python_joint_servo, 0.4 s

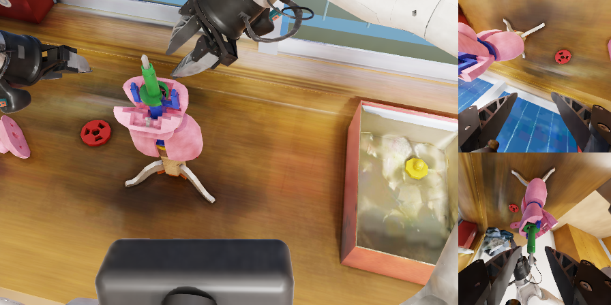R joints 31 -65 -27 -75 -103 -14 -66, 432 69 373, -17 68 -71, -96 -26 -2, 45. L joints -68 -38 82 -102 35 -35 0, 485 265 278, 46 -36 -81, 10 93 -35, 66. Camera 0 -25 854, 49 2 -87, 2 -100 -1
right.servo_j([0.534, -1.137, -0.466, -1.309, -1.794, -0.251, -1.160])
right.gripper.move(0.045)
left.servo_j([-1.194, -0.662, 1.437, -1.786, 0.614, -0.612, 0.003])
left.gripper.move(0.066)

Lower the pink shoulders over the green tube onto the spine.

right.gripper.move(0.046)
left.servo_j([-1.152, -0.684, 1.448, -1.765, 0.510, -0.575, -0.074])
